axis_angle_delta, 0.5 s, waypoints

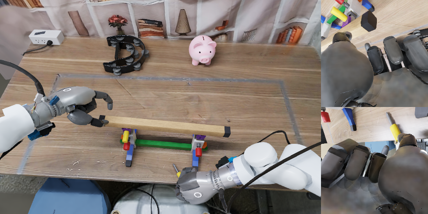R 292 -78 41, 54 29 -79, 47 -88 0, 29, tips -38 -145 234, -36 -183 234, -9 -140 134, 11 -142 126, 27 -153 114. L 438 171 214, -4 -47 -88, 100 -5 -1, 39, tips -43 145 229, -41 192 229, -13 148 138, 9 151 137, 24 157 119. Camera 111 -3 786, 53 2 -85, 3 -100 0

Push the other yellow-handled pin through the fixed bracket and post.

right position: 1.9 1.0 -3.2; rotation: -0.71 0.47 0.53 0.7; gripper: 3.0; thumb: 0.0 0.0 0.0; index: 0.0 0.0 0.0; little: 0.0 0.0 0.0
left gripper: 4.1; index: 0.0 0.0 0.0
